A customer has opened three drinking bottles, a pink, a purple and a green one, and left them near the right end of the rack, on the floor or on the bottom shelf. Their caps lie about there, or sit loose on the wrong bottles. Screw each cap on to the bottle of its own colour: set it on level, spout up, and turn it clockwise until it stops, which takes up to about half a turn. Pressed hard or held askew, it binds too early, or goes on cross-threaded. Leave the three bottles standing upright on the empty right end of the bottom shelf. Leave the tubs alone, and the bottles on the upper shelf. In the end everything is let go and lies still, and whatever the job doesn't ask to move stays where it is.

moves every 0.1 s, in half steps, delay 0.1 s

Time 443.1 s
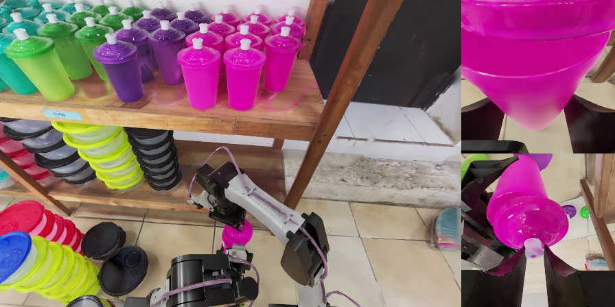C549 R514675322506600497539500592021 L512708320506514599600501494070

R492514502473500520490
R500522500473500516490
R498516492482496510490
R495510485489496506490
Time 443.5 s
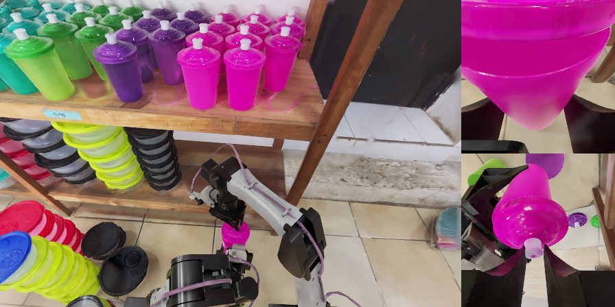C549 R513678322499599485541514590021 L512708320506515599600502494070

R492506481495496505490
R493504475495498503490
R494504473
R494506471506498499490
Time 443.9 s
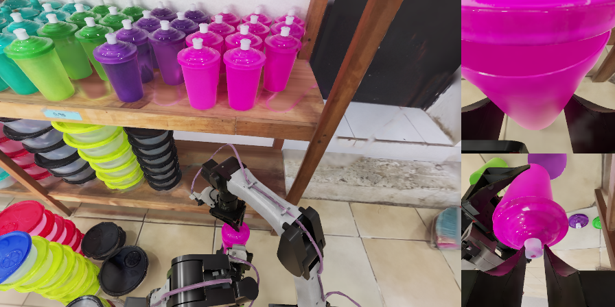C549 R513678322499599485540514590021 L512708320506515599600502494070

R494506471513498495490
R497504474519498492490 L502496500
R500506480518500490490 L502496502
R503508487513500493490 L502496500
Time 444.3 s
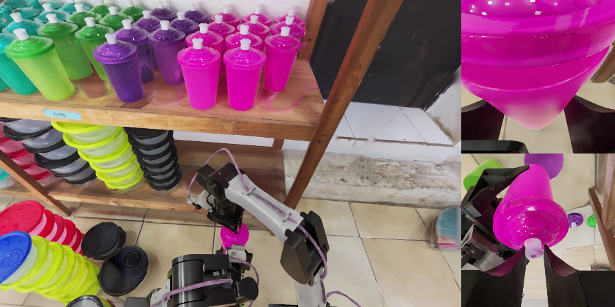C549 R512678320502600494539504592021 L511709320505515599600501494070

R507510493507500494490 L502496500
R507508494 L502496500
R505508495 L502496500
R505508495 L500496502
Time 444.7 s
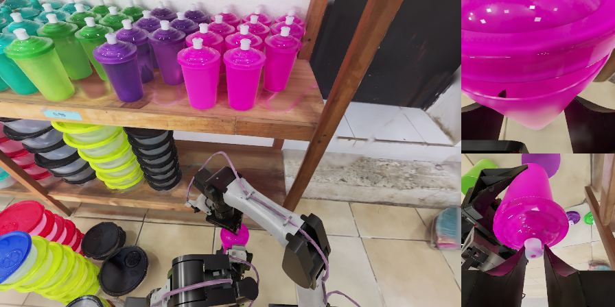C549 R512678319504600497539502592021 L511709320506515599600502494070

R505508495 L502496502
R504506497 L500496500
R504506497 L500496500
R504506497 L500496502
R504506497 L500496502
R502508500500468500490 L500496500
R500510502500438500490 L500496500
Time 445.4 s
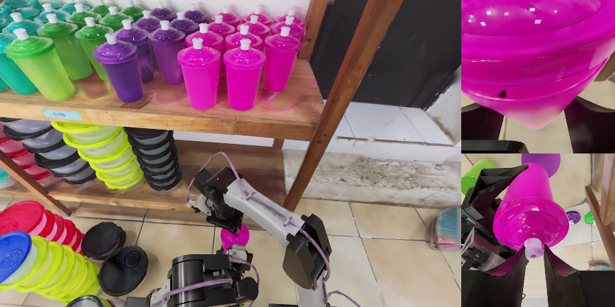C549 R512678319504600497539501592021 L512709320506515599600502493070

R500510502498410500490 L500496500
R502510502496396499490 L500496500
R506510501494388499490 L500496502
R508510498493386497490 L500496502
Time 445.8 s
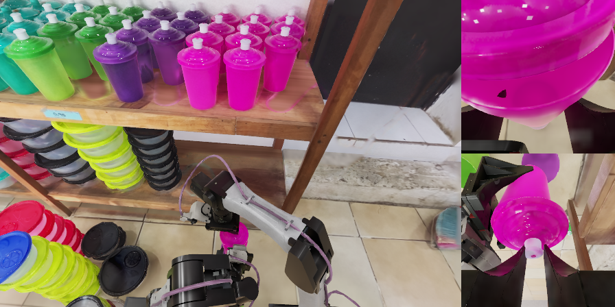C549 R511679320503600498497502600021 L512709320507515599600504492070

R508510500493414497490
R507508503495444497490 L498496500
R507508505498466498490
R507510503499476496490
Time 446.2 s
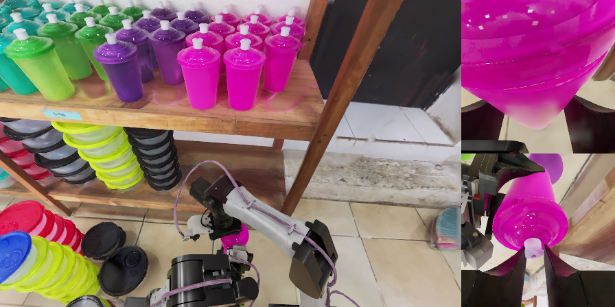C549 R511678320503600497468504595021 L512709320506515599600503493070

R509510502499480496490
R509510502499484496490
R509510502499486496490
R509510502499486496490
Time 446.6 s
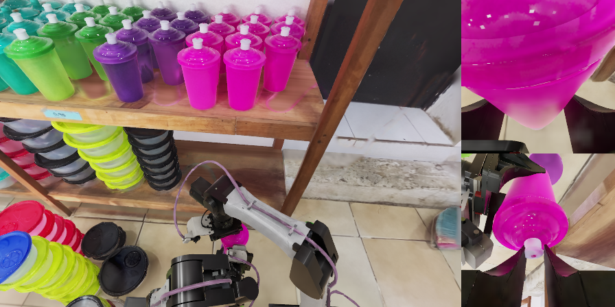C549 R511678320503600497466504594021 L512708320506515599600502493070

R504504501499470496490
R500498500499454496490
R500500502497440496490
R503502504498434498490
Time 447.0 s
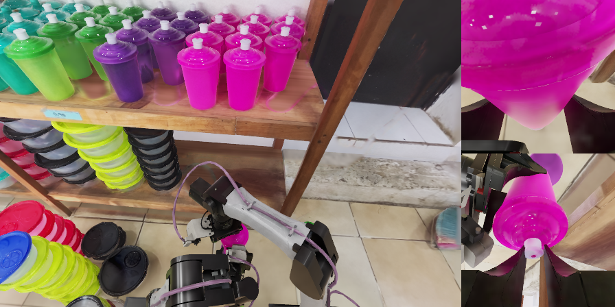C549 R510678320504600496454505589021 L512708320506514599600500494070

R503502504498434500490 L500504500
R503504504498432500490 L500504500
R503506504498428498490 L502506500
R503508504498426498490 L502506500
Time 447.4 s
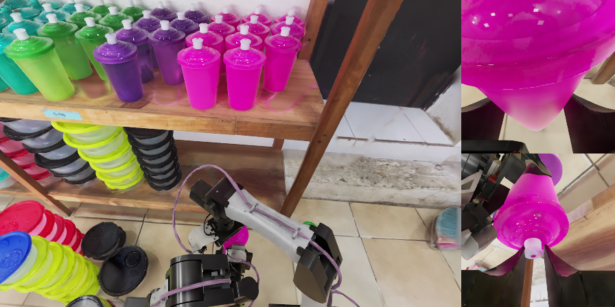C549 R510678320503600496436505577022 L511708320505514599600500495070

R502512502498426498490 L502506500
R502518502498426498490 L502506500
R502516502497442496490 L502506500
R502516500497460496490 L500506500
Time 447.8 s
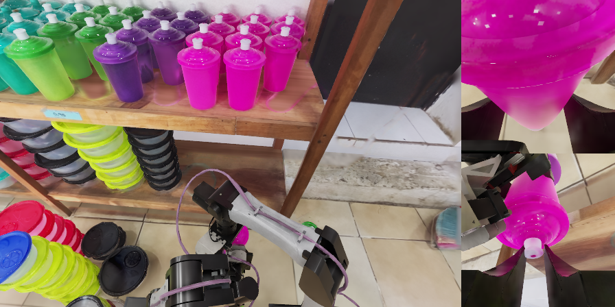C549 R510678320504600497415505552021 L512708320506514599600500494070

R502516500497474496490 L500504500
R502514498497482496490 L498504500
R502514498498486498490 L498504500
R502514498498486498490 L498504500
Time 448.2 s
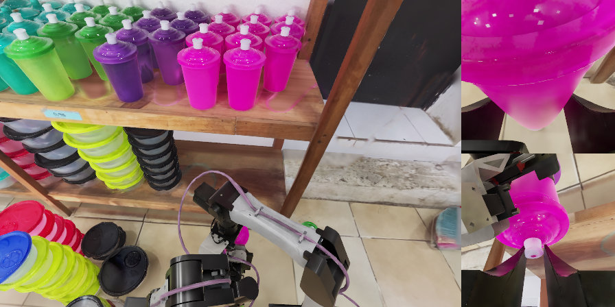C549 R510678320505600497412506548021 L512708320506514599600500494070

R501514496498486498490 L498504500
R501514496498488498490 L498504498
R502514498498526498490
R502512498500564498490
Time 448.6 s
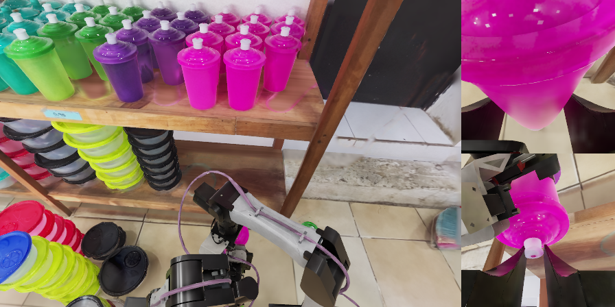C549 R510678321505600497413505548021 L512708320506514599600501494070

R502512498500600498490
R497510496502624500490 L496500501
R494510493502636502490 L494500501
R494508493502642502490 L494500501
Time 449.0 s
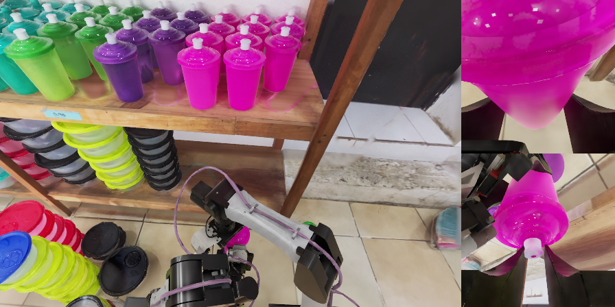C549 R511679321506600498439506579022 L512708320508515599600501492070

R492508491503644504490 L494500501
R492508491503644504490
R492508491501608504490
R492508491498570502490
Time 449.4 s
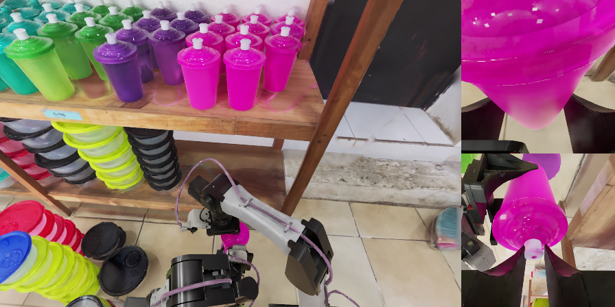C549 R511679320506600500504500600022 L512708320507515599600502493070

R494508493496538503490
R493508495495522503490
R495508497495514503490
R494508499495512503490
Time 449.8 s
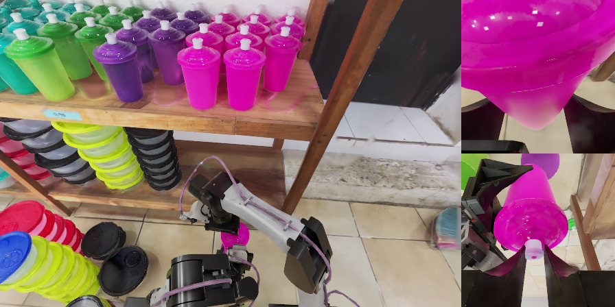C549 R511679319505600500517499599021 L512709320507515599600502493070

R496508499495508503490
R496508499496506501490
R496506499
R496506499
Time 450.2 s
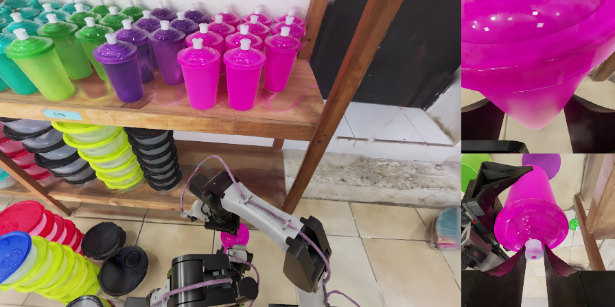C549 R511679319505600499520500598021 L512709320507515599600502493070

R498506498
R498504498
R500506498498532500490
R502506500500562500490
R502506500502590500490
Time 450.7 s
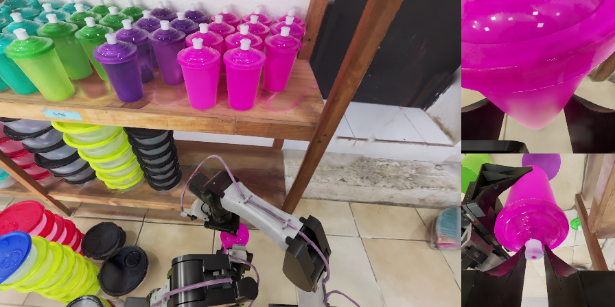C549 R511679319504600498530500595022 L512709320507515599600502493070

R500506498502602500490
R500506498502578498490
R502504498502548498490
R500504500502524498490
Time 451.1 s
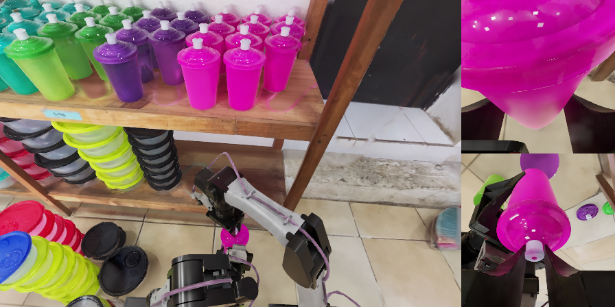C549 R511679319503600498563499577022 L512709320507515599600501493070

R502504500500510498490
R502504502
R504506501
R504506501
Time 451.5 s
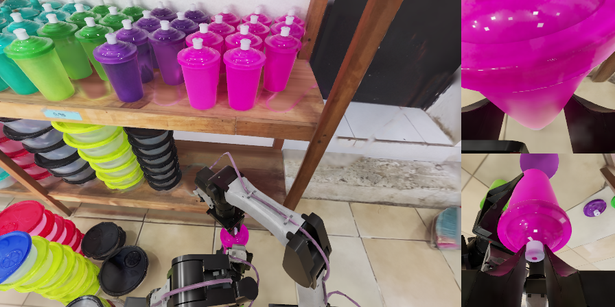C549 R511679318503600498569499572021 L512709320506515599600502494070

R504504501
R504498501
R502490502
R502482502
R502476502
R503478504
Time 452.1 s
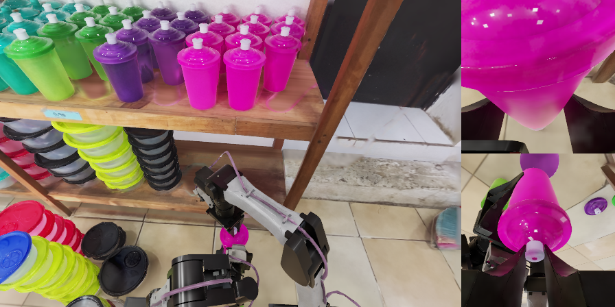C549 R510678319504600497570499571021 L511708320505514599600501495070

R503482504 L504502499
R503484504504496501490 L504504499
R503484504 L504504497
R503484504504496501490 L504504497
R503484504504496501490 L504504499
R503484504 L504504499
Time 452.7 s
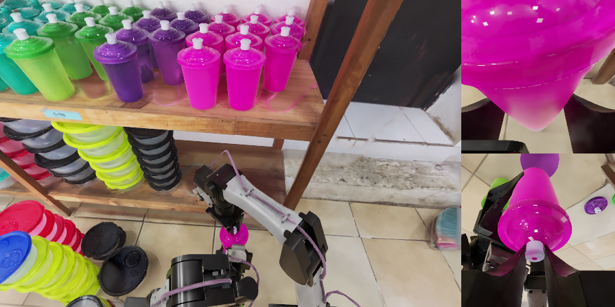C549 R510678319504600497570499571021 L511708320505514599600501495070

R503486504 L504504499
R503488504 L504506497
R503490504 L504508497
R502490502 L504508499
